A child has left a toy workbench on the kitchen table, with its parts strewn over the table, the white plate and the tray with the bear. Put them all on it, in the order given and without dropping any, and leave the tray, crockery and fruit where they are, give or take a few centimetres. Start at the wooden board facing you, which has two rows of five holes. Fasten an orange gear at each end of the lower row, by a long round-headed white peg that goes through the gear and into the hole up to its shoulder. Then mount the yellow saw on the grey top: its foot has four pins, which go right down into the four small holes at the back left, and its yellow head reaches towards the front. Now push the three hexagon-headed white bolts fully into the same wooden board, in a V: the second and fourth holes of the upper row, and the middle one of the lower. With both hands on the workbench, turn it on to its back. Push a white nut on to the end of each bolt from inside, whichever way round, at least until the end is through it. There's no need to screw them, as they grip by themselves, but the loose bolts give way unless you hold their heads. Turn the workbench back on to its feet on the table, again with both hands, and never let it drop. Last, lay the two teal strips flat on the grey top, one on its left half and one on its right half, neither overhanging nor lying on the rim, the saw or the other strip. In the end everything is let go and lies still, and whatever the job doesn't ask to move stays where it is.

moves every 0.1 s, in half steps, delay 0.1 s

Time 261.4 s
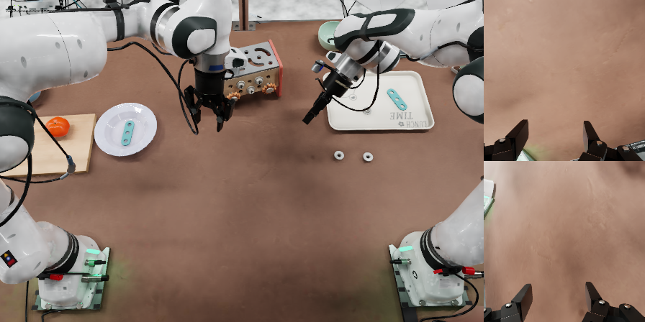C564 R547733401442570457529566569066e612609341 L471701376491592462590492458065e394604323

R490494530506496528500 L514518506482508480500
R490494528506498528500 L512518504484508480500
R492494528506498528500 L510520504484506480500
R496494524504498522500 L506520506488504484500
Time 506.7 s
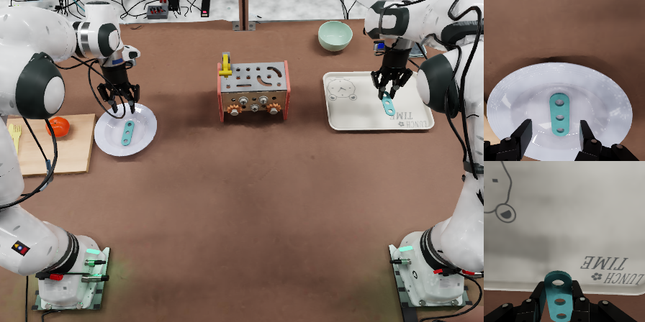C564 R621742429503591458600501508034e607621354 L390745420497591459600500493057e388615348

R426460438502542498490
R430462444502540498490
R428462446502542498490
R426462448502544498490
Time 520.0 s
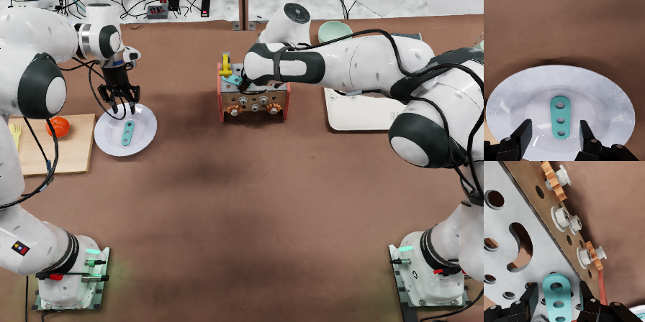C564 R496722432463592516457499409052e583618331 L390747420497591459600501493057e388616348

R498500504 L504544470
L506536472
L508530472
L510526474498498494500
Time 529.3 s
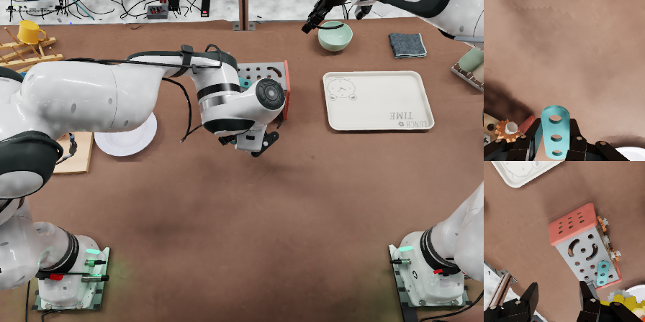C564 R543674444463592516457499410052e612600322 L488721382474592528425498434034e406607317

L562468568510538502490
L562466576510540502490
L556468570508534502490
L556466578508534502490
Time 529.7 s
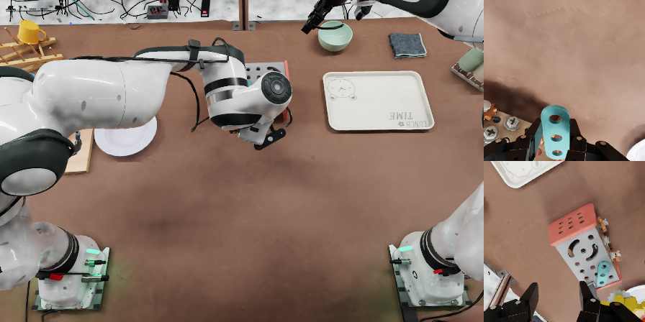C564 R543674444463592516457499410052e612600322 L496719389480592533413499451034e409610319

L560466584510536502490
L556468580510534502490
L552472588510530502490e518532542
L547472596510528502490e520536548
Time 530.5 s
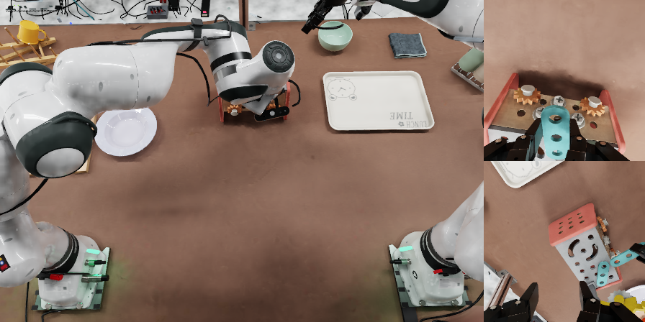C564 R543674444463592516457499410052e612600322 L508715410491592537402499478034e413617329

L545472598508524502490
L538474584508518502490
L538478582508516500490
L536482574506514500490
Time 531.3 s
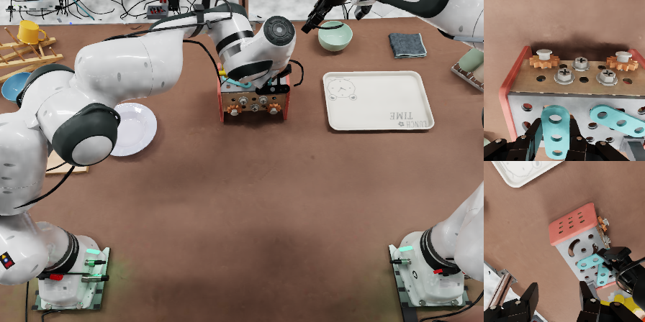C564 R543674444463592516457499410052e612600322 L515713430498591540400499496034e418627338

L518498524
L514502514
L514502512502502500490
L512500512
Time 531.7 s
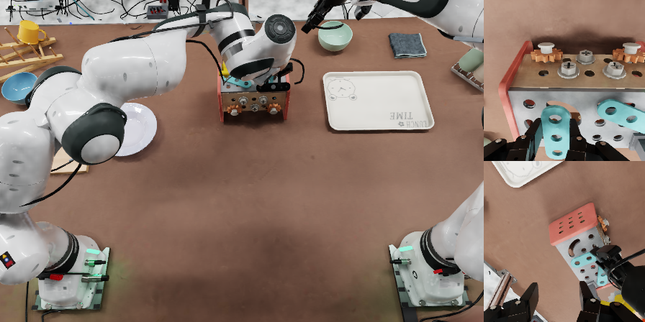C564 R543674444463592516457499410052e612600322 L516715433498591540400499498034e419630340

L512500514
L510498514
L510492512
L510488512
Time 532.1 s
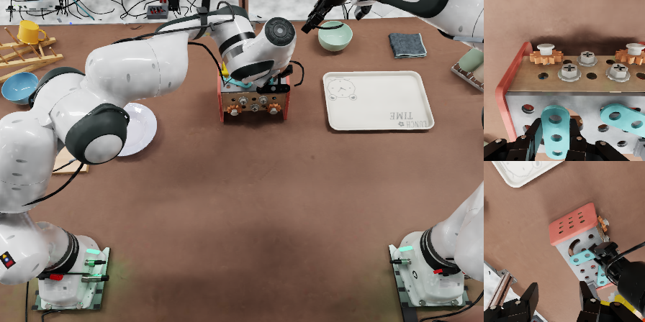C564 R543674444463592516457499410052e612600322 L516718433499592540400499498034e420631341

L510484510
L510482510
L510482510
L510482510
L508484508
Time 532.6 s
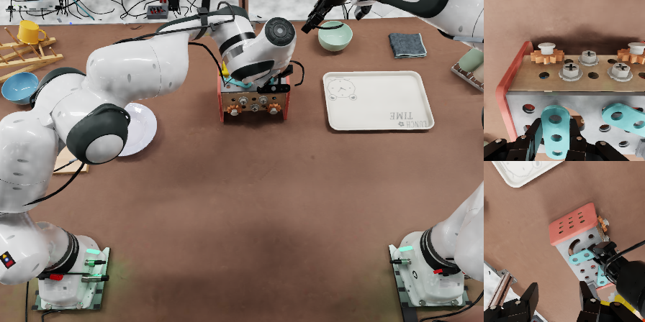C564 R543674444463592516457499410052e612600322 L517718434499592540400500499034e420632341

L502490506
L498496504
L496498502
L496500502
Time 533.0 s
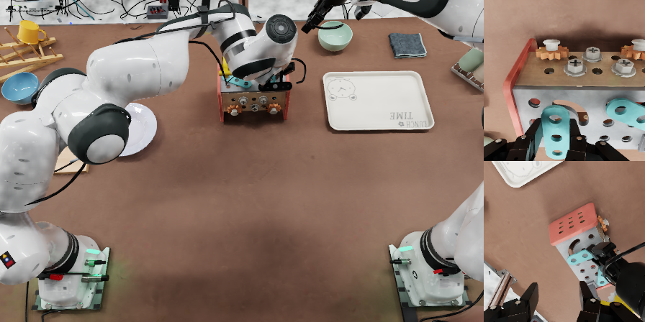C564 R543674444463592516457499410052e612600322 L518717434500591541400500499034e420633341

hold
hold
hold
hold
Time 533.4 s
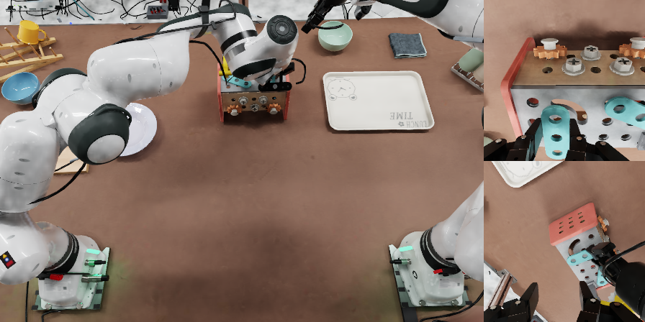C564 R543674444463592516457499410052e612600322 L518717435499591541400499499034e420633341

L500506500
L500512502
L500518502
L502518502
L502520502
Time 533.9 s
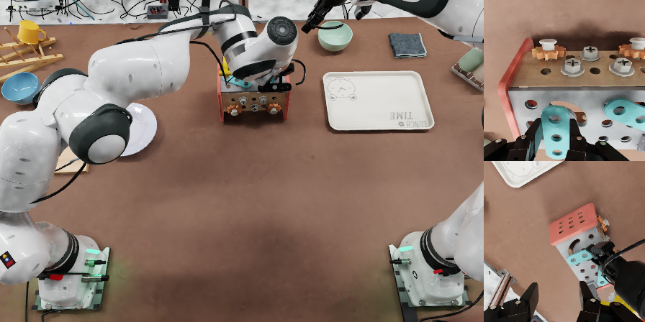C564 R543674444463592516457499410052e612600322 L518718435499591541400499499034e420633341

L504518502
L506518504
L506512504
L506508504
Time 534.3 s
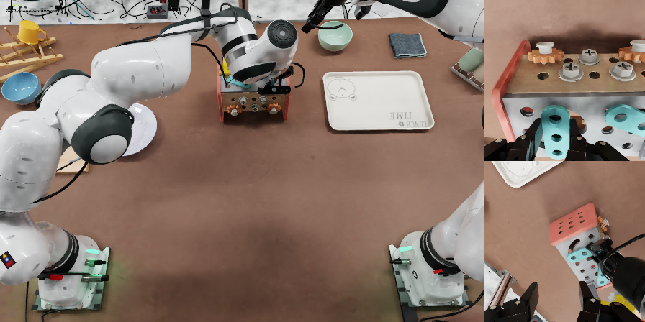C564 R543674444463592516457499410052e612600322 L517721434498591541400498499034e421634342

L506502504502498494490
L506502504502496496490
L506502502
L506502502
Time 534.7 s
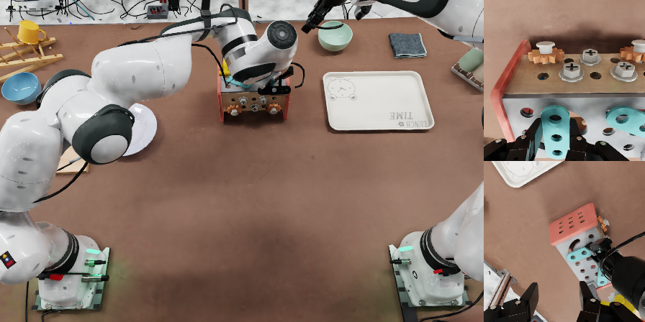C564 R543674444463592516457499410052e612600322 L517721435498591541400498499034e421634342

L506502502
L504502502
hold
hold
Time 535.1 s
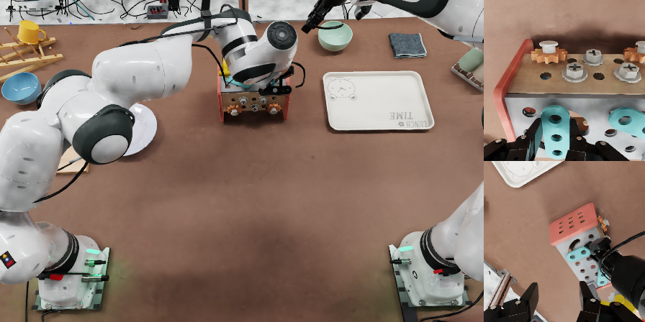C564 R543674444463592516457499410052e612600322 L518721435499591541400499498034e421635342

hold
hold
L500500500500500500518
L500500500500500500518
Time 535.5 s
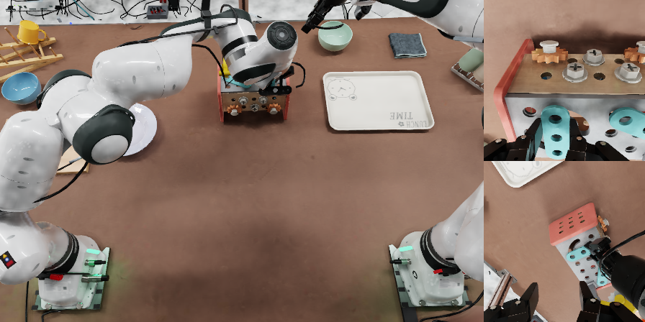C564 R543674444463592516457499410052e612600322 L518721435499591541400500498034e421635342

L500500500500500500518
L500500500500500500514
hold
hold
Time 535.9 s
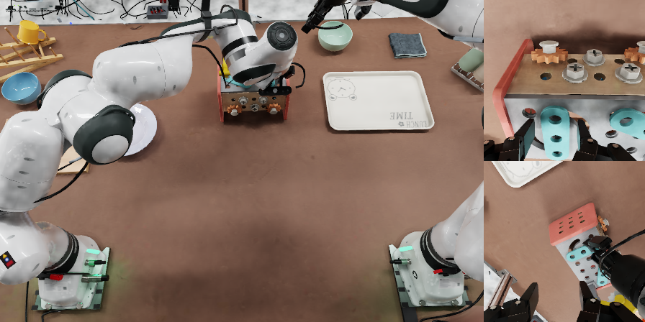C564 R543674444463592516457499410052e612600322 L518722435499591541400500498052e421635342

hold
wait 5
L498464482
L496430466
L482400452
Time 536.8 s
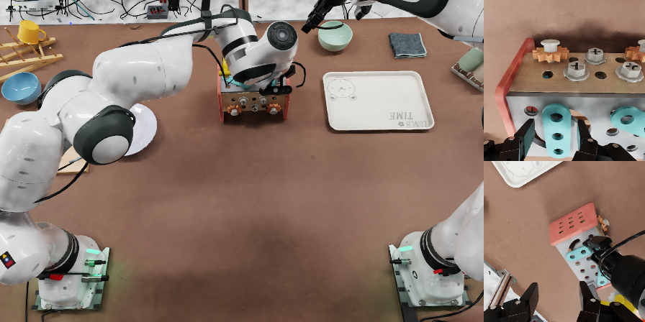C564 R543674444463592516457499410052e612600322 L519720435499591542400500498052e421634341

L464384440
L444382432
L428392426494500502500
L436430436492500502500
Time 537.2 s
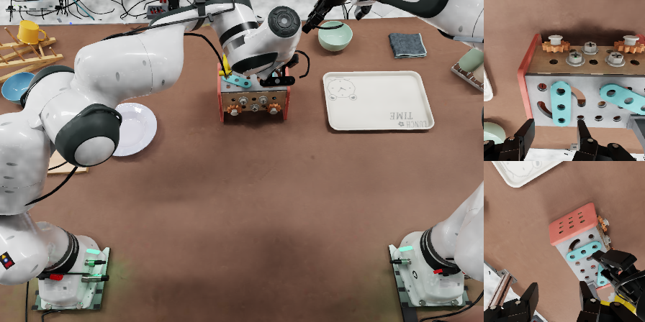C564 R543674444463592516457499410052e612600322 L519705432500590544400501498052e418628338

L450468446492500502500
L464498458492502502500
L474516468490502502500
L482518474492502502500
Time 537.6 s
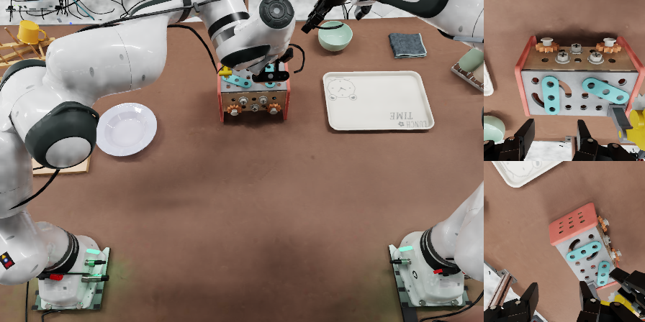C564 R543674444463592516457499410052e612600322 L513694427499589545400500498052e413619333

L486512476492500500500
L488506480494502500500
L490498486
L492494492
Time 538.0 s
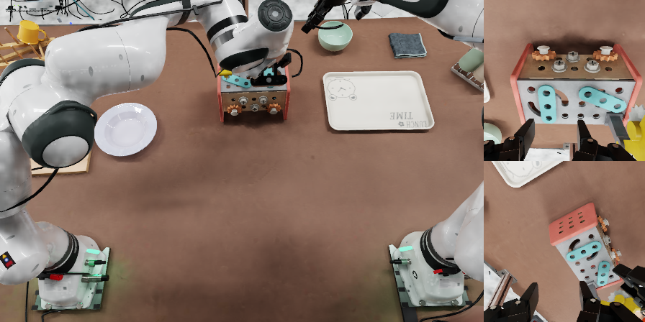C564 R543674444463592516457499410052e612600322 L511697425498591542400499497052e412618333

L496494498
hold
L504502502
L504504504
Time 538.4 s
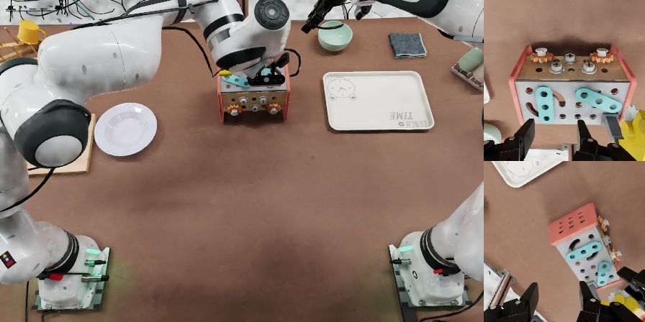C564 R543674444463592516457499410052e612600322 L510696423499591541400500498052e410616332

L504504504
L504504504
L504502504
L504502504
L504502504
L504502504
L504502504
L504502504
L504502504
L504500504
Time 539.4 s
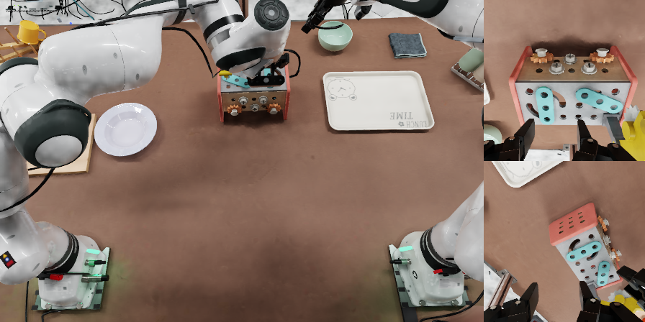C564 R543674444463592516457499410052e612600322 L510697423499591541400499499052e410616332

L504500504
L504498504
L502498504
L502498502
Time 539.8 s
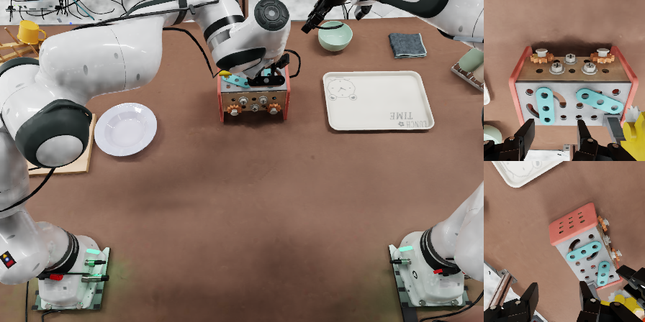C564 R543674444463592516457499410052e612600322 L510697424499591541400500499052e410617332

hold
hold
hold
hold
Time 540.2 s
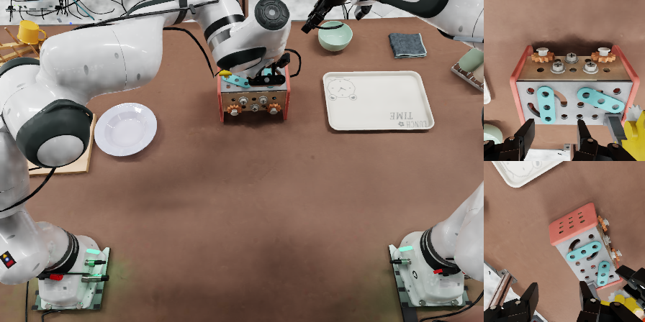C564 R543674444463592516457499410052e612600322 L511697424499591541400500499052e411617332

hold
hold
hold
hold
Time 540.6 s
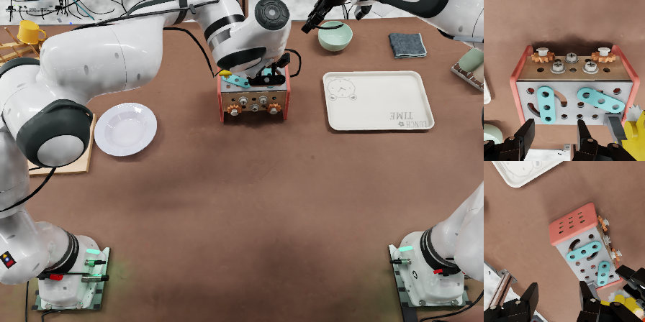C564 R543674444463592516457499410052e612600322 L511697424499591541400500499052e411617332

hold
hold
hold
hold
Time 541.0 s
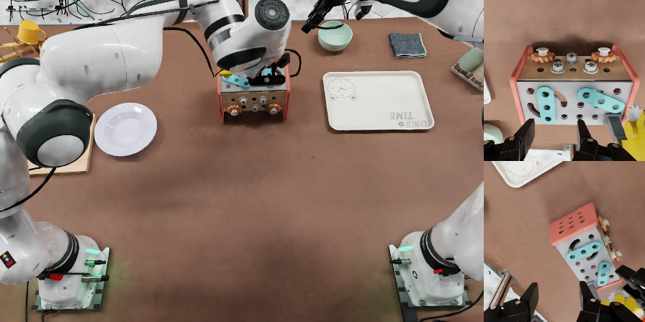C564 R543674444463592516457499410052e612600322 L511697424499591541400500499052e411617332

hold
hold
hold
hold
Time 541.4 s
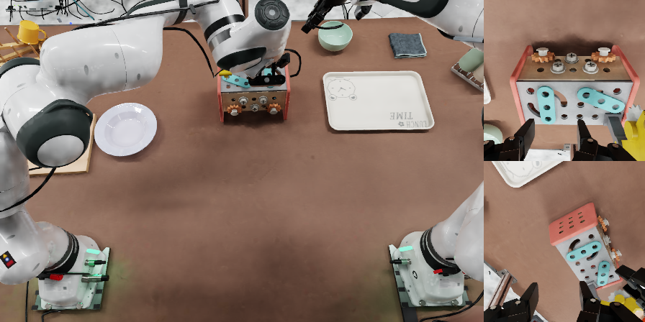C564 R543674444463592516457499410052e612600322 L511697424499591541400500499052e411617332

done
